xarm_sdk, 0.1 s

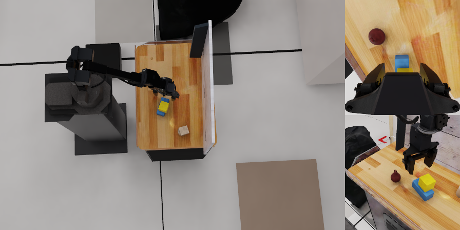R 281 -27 80, 0 0 -100, 93 -36 0, 55. Camera 297 -381 1489, 0 19 -98, 100 -5 -1
arm.set_servo_cartesian([281.5, -27.3, 80.0, 179.9, -0.1, 68.9])
arm.set_gripper_position(835)

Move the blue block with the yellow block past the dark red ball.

arm.set_servo_cartesian([279.2, -26.9, 53.2, 180.4, 0.4, 68.7])
arm.set_gripper_position(850)
